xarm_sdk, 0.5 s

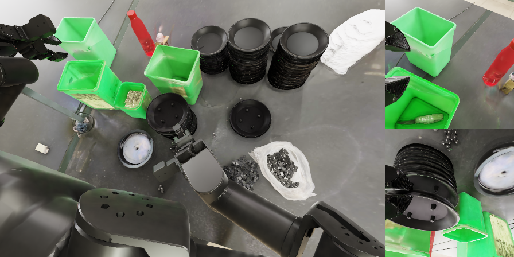R 291 -77 169, 50 60 -62, 41 48 78, 5. L 436 417 338, 53 23 -82, -64 -53 -56, 38. Camera 108 -324 857, 27 26 -93, 30 -94 -18
right.set_servo_cartesian([291.5, -76.8, 169.4, 128.6, -0.1, 139.7])
right.set_gripper_position(40)
left.set_servo_cartesian([436.2, 416.9, 337.8, -145.5, -7.6, -55.8])
left.set_gripper_position(310)

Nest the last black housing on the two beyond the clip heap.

right.set_servo_cartesian([288.6, -85.3, 176.0, 128.3, -0.3, 138.3])
right.set_gripper_position(0)
left.set_servo_cartesian([436.1, 416.9, 337.6, -145.5, -7.6, -55.8])
left.set_gripper_position(312)
